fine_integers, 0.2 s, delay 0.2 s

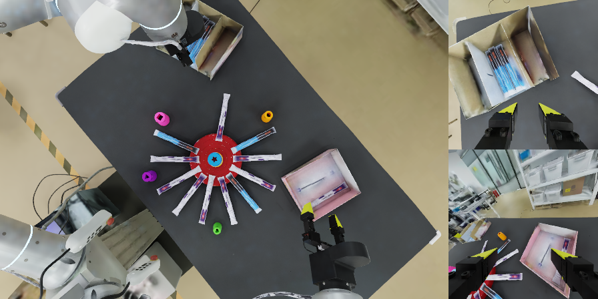R 704 -264 201, 56 53 -64, 37 -85 -37, 85. L 708 313 115, 5 0 -100, -12 -99 0, 33. Camera 601 -7 845, 3 4 -100, 77 -64 0
70396,-26353,20082,-24470,-3083,-9311,8500,70793,31322,11526,31343,-1924,773,3348

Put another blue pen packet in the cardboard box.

70396,-26353,20082,-24470,-3083,-9311,8500,65191,26613,11592,30675,-5960,1110,3510
